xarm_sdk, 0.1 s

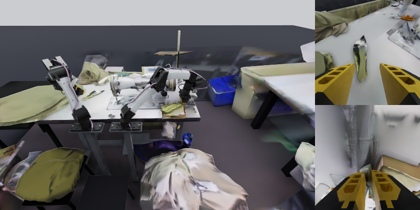R 217 -539 54, 10 14 -99, -97 -21 -12, 11. L 331 264 91, 57 -58 -58, -69 -72 5, 52. Camera -680 -323 712, 79 -2 -61, -2 -100 0
right.set_servo_cartesian([216.8, -539.0, 53.6, -172.8, 6.5, -77.0])
right.set_gripper_position(95)
left.set_servo_cartesian([330.9, 264.5, 91.1, 175.2, -54.2, -40.0])
left.set_gripper_position(473)

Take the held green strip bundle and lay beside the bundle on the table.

right.set_servo_cartesian([203.4, -533.5, 99.1, -171.0, 2.7, -77.4])
right.set_gripper_position(31)
left.set_servo_cartesian([314.6, 236.9, 108.7, 180.1, -52.7, -46.7])
left.set_gripper_position(483)
